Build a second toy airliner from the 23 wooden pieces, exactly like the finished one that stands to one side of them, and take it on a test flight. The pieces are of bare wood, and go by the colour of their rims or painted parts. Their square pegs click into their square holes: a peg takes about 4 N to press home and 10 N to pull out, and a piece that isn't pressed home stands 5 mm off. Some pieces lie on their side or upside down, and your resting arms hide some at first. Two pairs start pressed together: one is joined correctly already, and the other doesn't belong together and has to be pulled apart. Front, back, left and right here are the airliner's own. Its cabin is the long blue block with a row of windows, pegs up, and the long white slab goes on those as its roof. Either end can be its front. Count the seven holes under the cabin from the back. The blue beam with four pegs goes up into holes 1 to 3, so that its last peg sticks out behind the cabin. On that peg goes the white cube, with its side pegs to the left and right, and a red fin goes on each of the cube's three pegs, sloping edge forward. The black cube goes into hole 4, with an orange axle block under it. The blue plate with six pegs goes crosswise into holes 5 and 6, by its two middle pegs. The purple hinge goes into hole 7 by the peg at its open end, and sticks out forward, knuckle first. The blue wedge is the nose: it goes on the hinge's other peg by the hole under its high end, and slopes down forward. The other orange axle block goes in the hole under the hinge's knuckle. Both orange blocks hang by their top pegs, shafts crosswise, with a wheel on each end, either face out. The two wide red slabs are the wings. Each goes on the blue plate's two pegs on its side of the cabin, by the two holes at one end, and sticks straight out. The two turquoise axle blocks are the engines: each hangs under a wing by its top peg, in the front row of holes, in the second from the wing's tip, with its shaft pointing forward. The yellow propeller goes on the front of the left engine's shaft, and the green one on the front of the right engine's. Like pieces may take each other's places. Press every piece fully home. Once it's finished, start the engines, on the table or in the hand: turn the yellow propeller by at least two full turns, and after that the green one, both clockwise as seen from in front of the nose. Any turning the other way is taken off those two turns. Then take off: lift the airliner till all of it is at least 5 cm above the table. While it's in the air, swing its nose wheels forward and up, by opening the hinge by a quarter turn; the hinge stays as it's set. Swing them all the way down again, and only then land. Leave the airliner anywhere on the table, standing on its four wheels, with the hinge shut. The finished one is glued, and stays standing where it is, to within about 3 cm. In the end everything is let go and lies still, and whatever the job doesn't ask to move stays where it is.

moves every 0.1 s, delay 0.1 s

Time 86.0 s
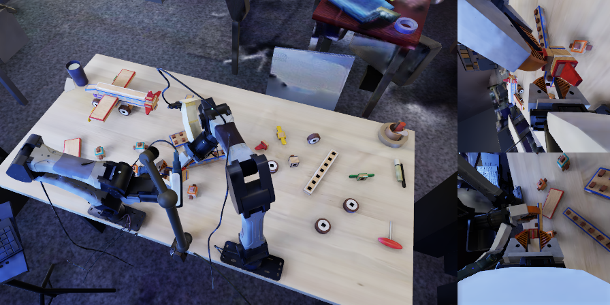C558 R467721371435573478543559568030 L451735379529563572497576435030

R515524467474495484490 L510462518512488478490
R516524464475493481490 L510459519513487477490
R517524463477493481490 L510458520513487476490
R517525462479494482490 L510458520513488477490
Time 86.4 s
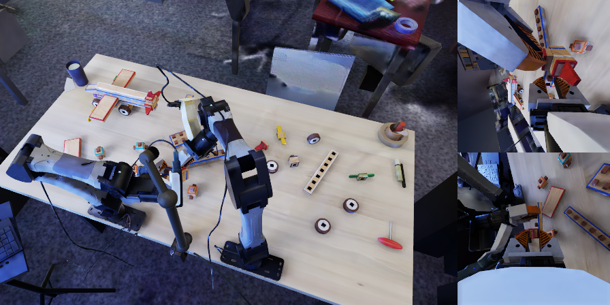C558 R467721372437573474543561567030 L451735379529563572498576435030

R517525462479495483490 L510458520514488478490
R500500500500500500490 L500500500500500500490
hold
hold
R500502498
